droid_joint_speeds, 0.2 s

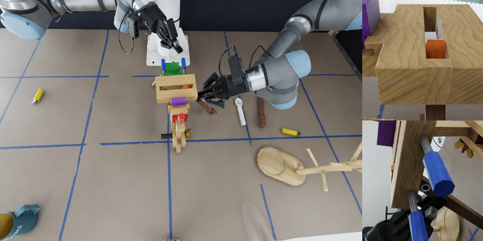R joints 2 -61 108 -32 43 112, 341 44 305, 73 60 -31, -24 -20 -95, 0. L joints -47 -124 -74 -183 -135 -20, 501 109 234, -1 -85 -53, -99 -5 10, 15. Camera 807 5 703, -41 7 -91, 6 100 5

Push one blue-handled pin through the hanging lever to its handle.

[0.00, 0.00, 0.00, 0.00, 0.00, 0.00, 1.00, 0.03, -0.03, 0.09, -0.26, 0.11, -0.13, 1.00]
